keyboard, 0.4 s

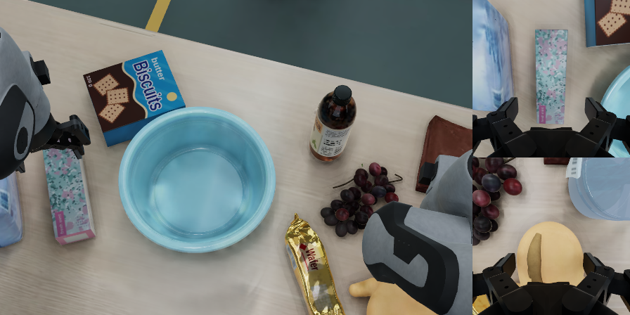R 304 976 280, 0 100 1, 97 0 -25, 85. L -300 890 401, 0 100 0, 96 0 27, 85. Camera 1037, 0 91 41, 100 0 0

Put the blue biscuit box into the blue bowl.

R> r52 s1 q2
